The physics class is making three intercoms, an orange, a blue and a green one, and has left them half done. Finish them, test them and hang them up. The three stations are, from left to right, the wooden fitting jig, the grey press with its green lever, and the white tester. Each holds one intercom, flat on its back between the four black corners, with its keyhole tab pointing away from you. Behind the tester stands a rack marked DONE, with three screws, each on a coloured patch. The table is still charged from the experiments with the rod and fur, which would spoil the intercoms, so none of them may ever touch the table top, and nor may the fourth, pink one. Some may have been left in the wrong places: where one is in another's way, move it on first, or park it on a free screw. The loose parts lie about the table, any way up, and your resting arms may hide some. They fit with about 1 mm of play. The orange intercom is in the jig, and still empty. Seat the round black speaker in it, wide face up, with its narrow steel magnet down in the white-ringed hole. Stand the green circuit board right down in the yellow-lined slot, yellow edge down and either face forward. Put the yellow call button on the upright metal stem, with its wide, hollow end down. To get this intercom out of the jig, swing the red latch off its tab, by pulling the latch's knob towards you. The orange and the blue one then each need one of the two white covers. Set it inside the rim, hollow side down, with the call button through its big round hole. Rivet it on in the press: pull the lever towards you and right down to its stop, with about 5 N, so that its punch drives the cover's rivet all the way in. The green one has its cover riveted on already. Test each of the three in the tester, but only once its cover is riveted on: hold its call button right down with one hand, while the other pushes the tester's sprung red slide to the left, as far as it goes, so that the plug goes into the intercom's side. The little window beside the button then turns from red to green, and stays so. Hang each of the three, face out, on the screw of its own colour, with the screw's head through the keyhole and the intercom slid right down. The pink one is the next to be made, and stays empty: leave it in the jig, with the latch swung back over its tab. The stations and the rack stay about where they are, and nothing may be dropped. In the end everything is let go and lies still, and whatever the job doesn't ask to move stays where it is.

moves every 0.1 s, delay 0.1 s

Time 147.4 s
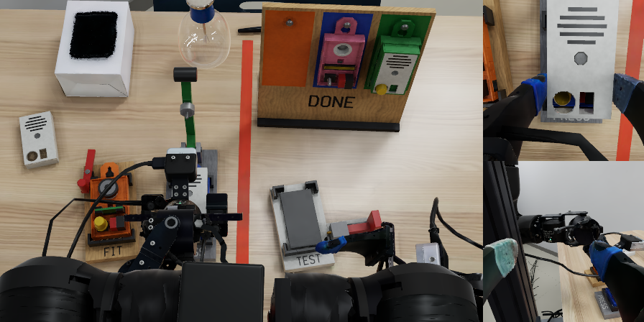C565 R518679300403477511508512599065e588645274 L478736342501587549600498501054e450690269

L498498500
L499503500
L499505499
L499505499e505500497
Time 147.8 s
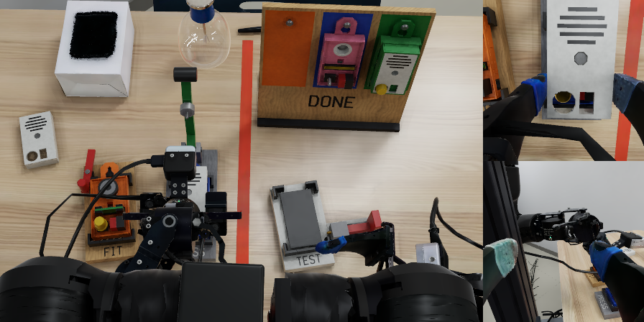C565 R518679300403477511508512599065e588645274 L477735342501587549600498501054e450690269

L498506499e505500497
L498505499
L498503498
L499501498
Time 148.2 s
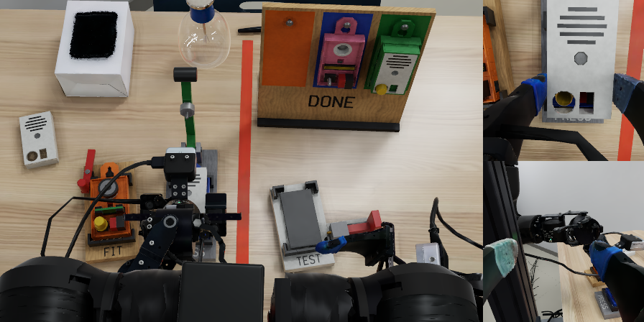C565 R518679300403477511508512599065e588645274 L477736342501587549600498501054e451690269

hold
hold
hold
hold
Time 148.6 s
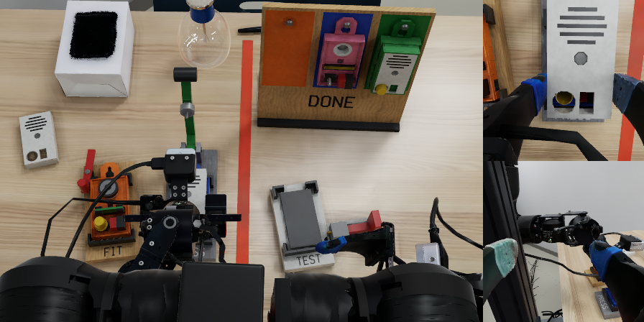C565 R518679300403477511508512599065e588645274 L477737342501587549600498501054e451690268

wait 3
L500503500
L500506501
L500506500
L500504500
L500503500
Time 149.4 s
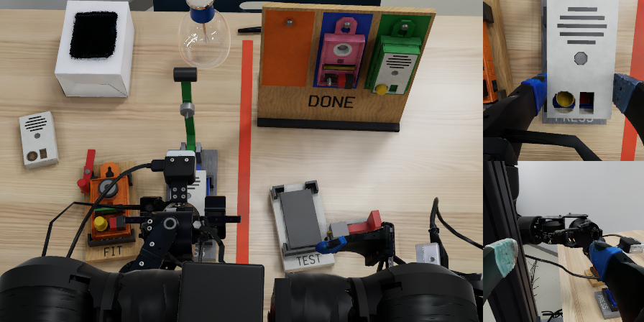C565 R518679300403477511508512599065e588645274 L477738342501587549600498501054e451690268

L500504500
L500504500
L501504499
L500504499
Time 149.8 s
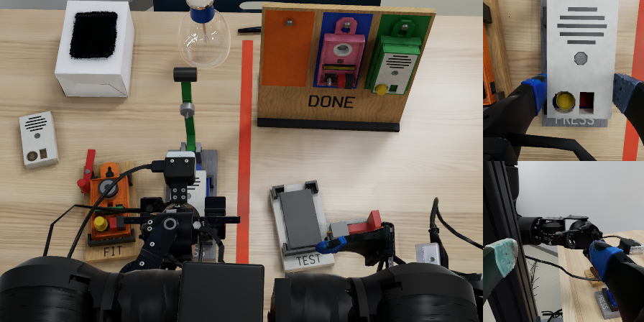C565 R518679300403477511508512599065e588645274 L477740342501587549600498501054e451690268

L500504499
L500505500
L500506500
L500507501
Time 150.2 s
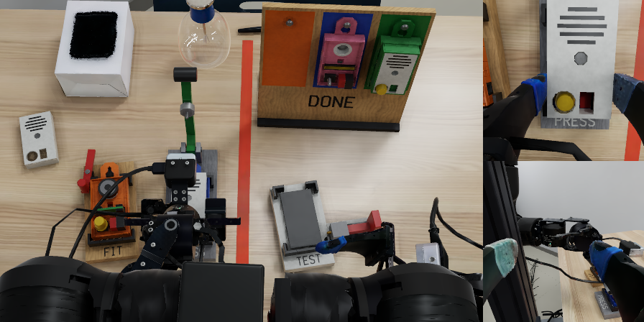C565 R518679300403477511508512599065e588645274 L477741342501587549600498501054e452690268

L500506501
L500504500
hold
L500500500
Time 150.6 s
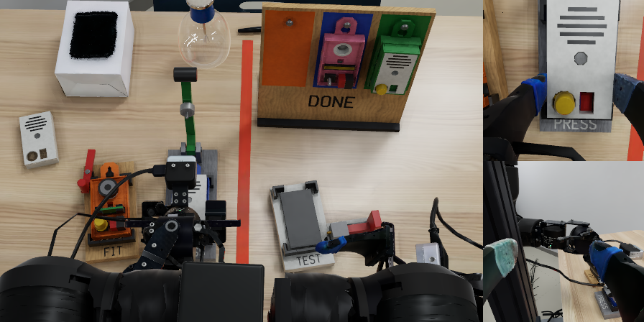C565 R518679300403477511508512599065e588645274 L477743342501587549600498501054e452691268

hold
L500499500
hold
L500499500500500500514
L500500500500500500508
L500500500500500500506
hold
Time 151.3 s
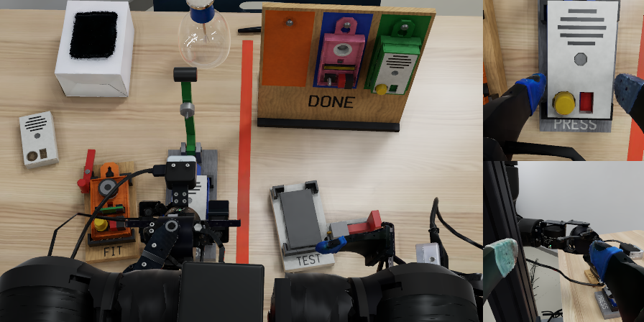C565 R518679300403477511508512599065e588645274 L477743342501587549600498501062e452691268

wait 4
L499489497
L498478493
L497466505504500501494
L499460515506500501494
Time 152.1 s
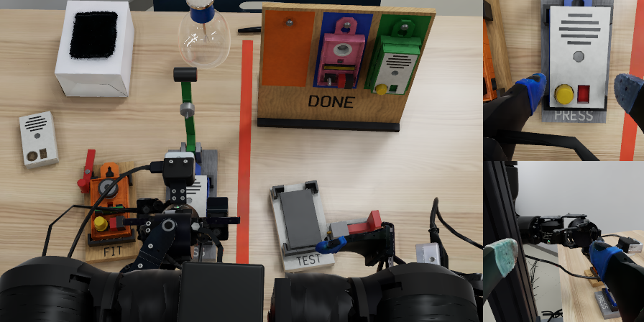C565 R518679300403477511508512599065e588645274 L477737341502587549600498501061e451690268

L499457534511500501500
L500457546514500500500
L499458549514500501500
L499458549514500501500
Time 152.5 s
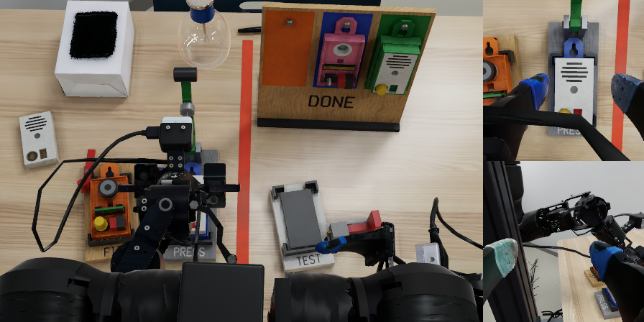C565 R518679300403477511508512599065e588645274 L477722353501580560600498500056e451691275

L500459549514500500500
L500459549514499500500
L500463542512499500500
L501468535511500500500
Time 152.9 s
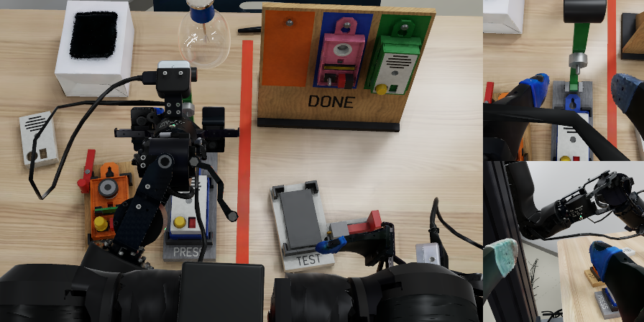C565 R518679300403477511508512599065e588645274 L476707371500569573600499501056e453690287

L501482520506500500500
L501493508e496497508
L501498502e495498504
hold
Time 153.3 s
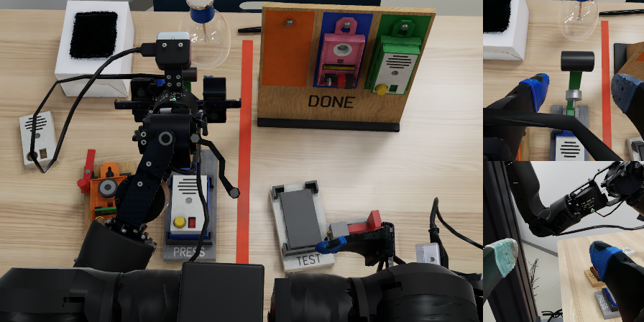C565 R518679300403477511508512599065e588645274 L477701378500563577600498501056e454689293

hold
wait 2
L499505505
L499509509
L499510510
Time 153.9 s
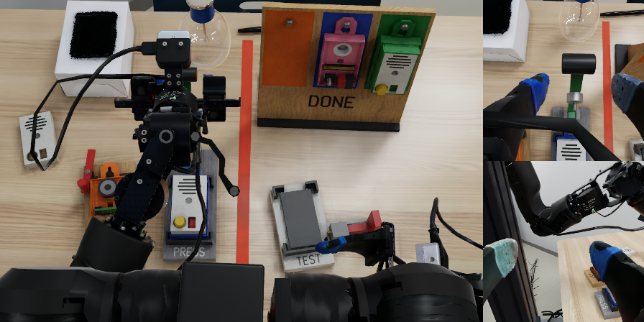C565 R518679300403477511508512599065e588645274 L476702379500563577600499501056e453689294

L501505507
L501503505
L502503506e496498505
L502505506e495497506
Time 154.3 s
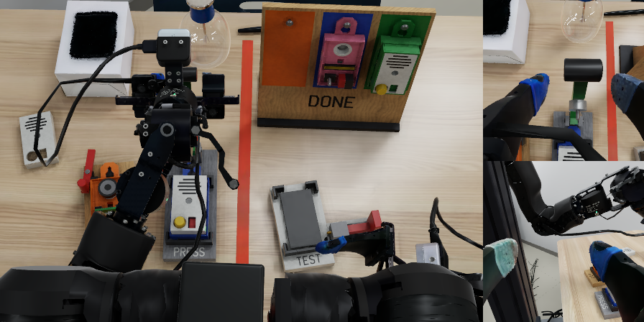C565 R518679300403477511508512599065e588645274 L476705382500564577600499501056e453688295

L500504506
L499504506
L499504506
L500503504500501500469
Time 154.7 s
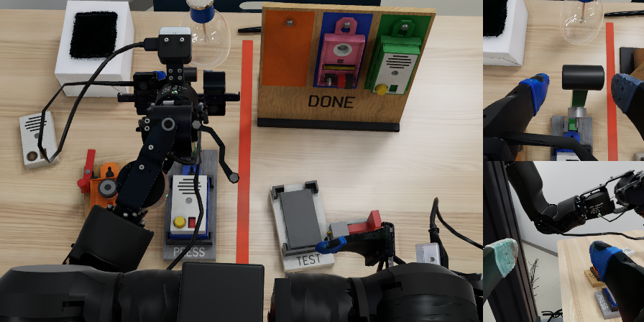C565 R518679300403477511508512599065e588645274 L476707384499564577600499501056e452688297

L501501501500501500469
L501499500500501500482
L500499500500500500493
L500499501501500500493
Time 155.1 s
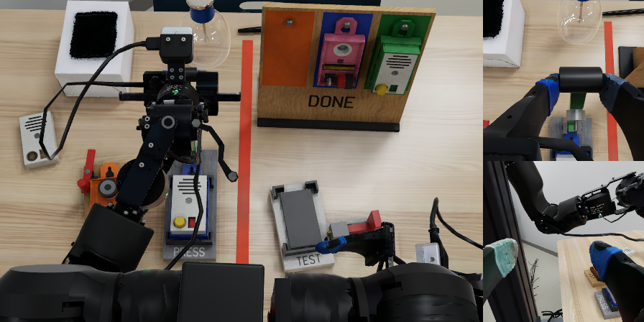C565 R518679300403477511508512599065e588645274 L477708385501564577600499500034e452688297

L500499501501500500493
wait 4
L499496486498500500490
L498493471497500500490
L498494477
L499498475497500501490
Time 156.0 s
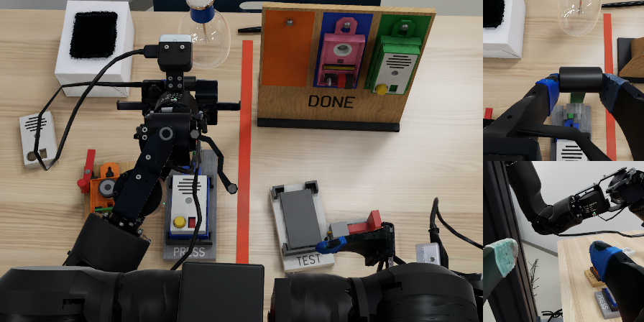C565 R518679300403477511508512599065e588645274 L477706379501566576600499500034e451688294

L499499467495500501490
L499499476
L498503476497500500490e502504480
L499506468496500500490e503505474
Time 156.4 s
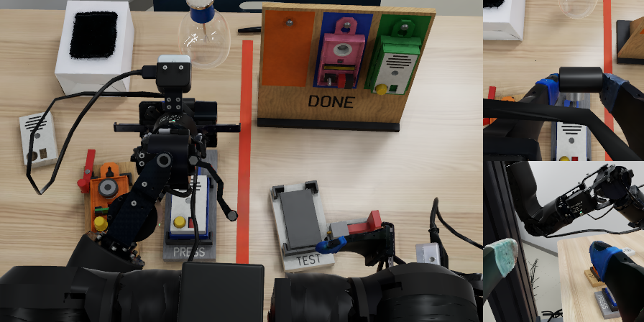C565 R518679300403477511508512599065e588645274 L477705370501568573600499500034e449690289

L499504476497500500490
L499508475496500501490
L499511469495500501490
L499509476497500501490e504501476
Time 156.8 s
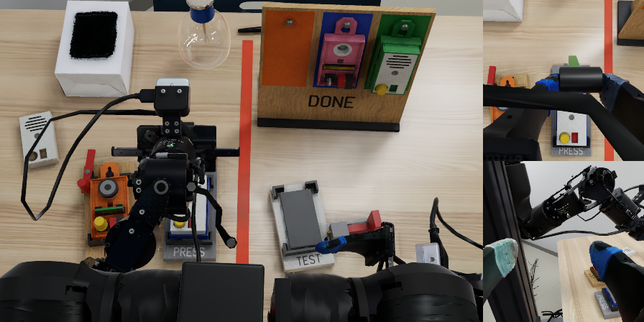C565 R518679300403477511508512599065e588645274 L477707359501572570600499500034e449691281

L499512476496500500490e506500475
L498517471494499500490
L499524466491499500490
L500528467489499500490
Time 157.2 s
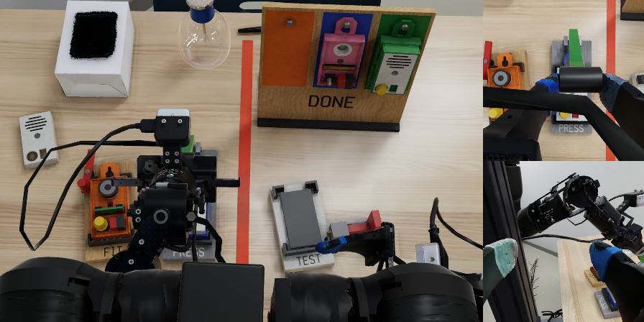C565 R518679300403477511508512599065e588645274 L477712349501575566600499499034e450691271

L499521477491499500490
L499523480492499500490e504497483
L499528479492499500490e505496482
L498526481492499500490
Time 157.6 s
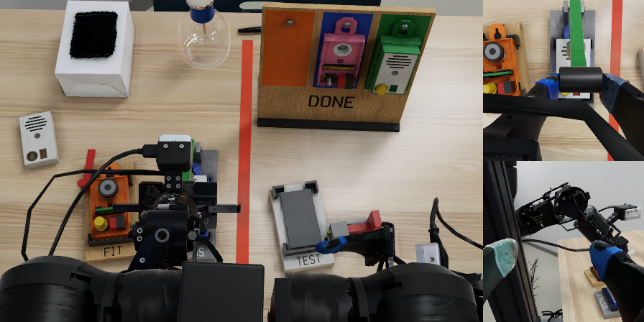C565 R518679300403477511508512599065e588645274 L477719341501581559600499500034e450689265

L498523487496499500490
L498518492
L498518492
L498511496
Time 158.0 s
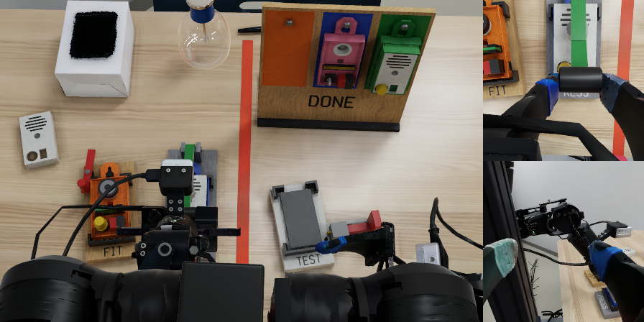C565 R518679300403477511508512599065e588645274 L477728335501584554600499500034e450688259

L499508497
L500508498
L500509498
L500505499
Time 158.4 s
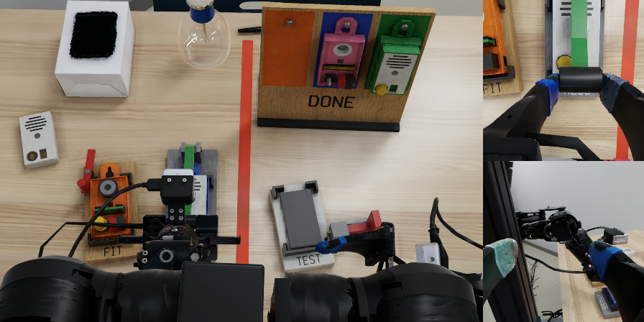C565 R518679300403477511508512599065e588645274 L477731334501584554600499500034e450687258

L499506499
L499507499
L498509499
L498508499
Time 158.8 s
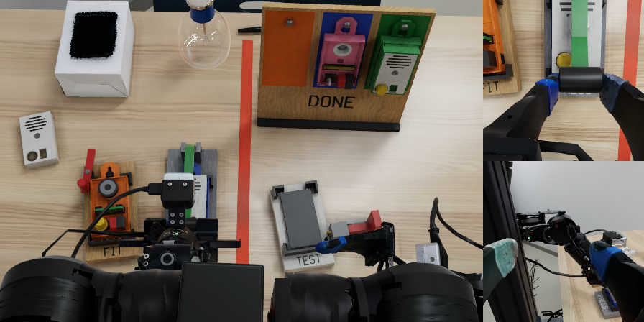C565 R518679300403477511508512599065e588645274 L477733333501584555600499500034e450687257

L498505500
L498502501
L499502501
L499502501
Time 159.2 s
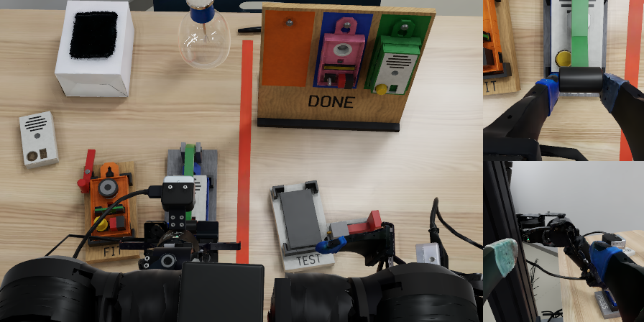C565 R518679300403477511508512599065e588645274 L477734333501584555600499500034e450687257

L498502501
L498502501
L498502501
L499502501
L499502501
L498502501
L498503500
L498504500
L498504500
L499504500
L499504500
L498504500
L498504500
L498504500
L498504500
L498504500
L498504500
L499504500
L498495503
L498486506
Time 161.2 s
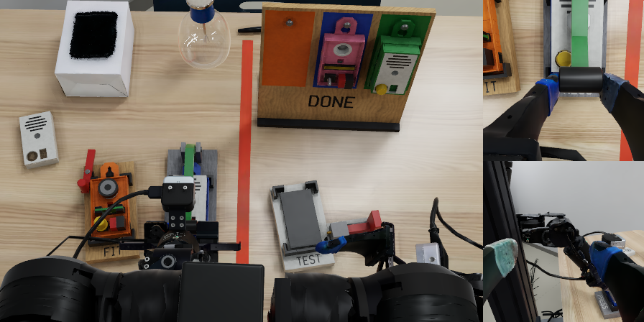C565 R518679300403477511508512599065e588645274 L477734333501584555600499500034e450687257

L499477510
L500473512
L500466520504499500490
L499461526507500500490
